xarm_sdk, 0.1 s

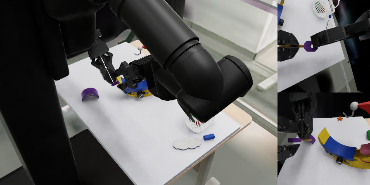R 125 -30 196, 0 70 -71, 0 -71 -70, 29. L 129 25 161, 0 -71 -71, -96 18 -19, 7. Camera -320 -720 898, 45 58 -68, 79 -61 0
right.set_servo_cartesian([124.9, -30.0, 195.9, -135.4, -0.2, -0.2])
right.set_gripper_position(229)
left.set_servo_cartesian([128.9, 24.8, 160.9, -165.1, -42.9, -111.1])
left.set_gripper_position(54)

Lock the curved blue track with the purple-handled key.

right.set_servo_cartesian([123.6, -25.1, 191.4, -135.4, -0.2, 0.0])
right.set_gripper_position(227)
left.set_gripper_position(0)
